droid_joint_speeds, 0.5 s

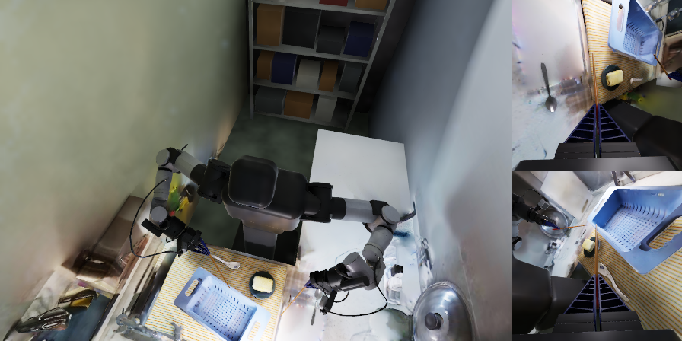R joints 38 -68 -17 -124 -129 59 -134, 192 -212 183, 25 85 -47, 55 -52 -65, 6. L joints 21 69 27 -133 103 77 71, 224 246 196, 15 -55 -82, -12 -83 54, 7. Camera 563 111 1373, -59 -15 -79, -25 97 0

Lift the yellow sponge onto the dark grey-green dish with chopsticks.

[0.27, 0.71, -0.30, 0.16, 0.09, 0.08, -0.49, 1.00, -0.04, -0.14, -0.36, -0.24, -0.84, -0.39, -0.27, 1.00]
